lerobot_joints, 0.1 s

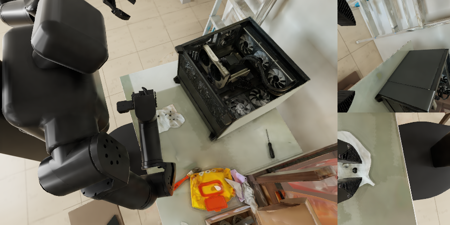R joints -23 -21 79 -110 68 0 93, 172 38 28, -1 -1 -100, 18 98 -1, 24. L joints 59 38 62 -108 37 14 -60, 265 544 258, 71 -40 -58, -49 -87 -1, 105. Camera 154 -323 952, 12 36 -92, 94 -33 0
{"right_j1.pos": -23.2, "right_j2.pos": -20.6, "right_j3.pos": 78.7, "right_j4.pos": -110.0, "right_j5.pos": 67.6, "right_j6.pos": 0.2, "right_j7.pos": 93.1, "right_grip.pos": 23, "left_j1.pos": 59.1, "left_j2.pos": 38.4, "left_j3.pos": 61.9, "left_j4.pos": -107.9, "left_j5.pos": 36.5, "left_j6.pos": 14.5, "left_j7.pos": -59.7, "left_grip.pos": 100}

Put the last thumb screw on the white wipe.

{"right_j1.pos": -24.0, "right_j2.pos": -21.2, "right_j3.pos": 77.2, "right_j4.pos": -115.6, "right_j5.pos": 66.2, "right_j6.pos": 1.0, "right_j7.pos": 98.1, "right_grip.pos": 34, "left_j1.pos": 59.1, "left_j2.pos": 38.4, "left_j3.pos": 61.9, "left_j4.pos": -107.9, "left_j5.pos": 36.5, "left_j6.pos": 14.5, "left_j7.pos": -59.7, "left_grip.pos": 100}
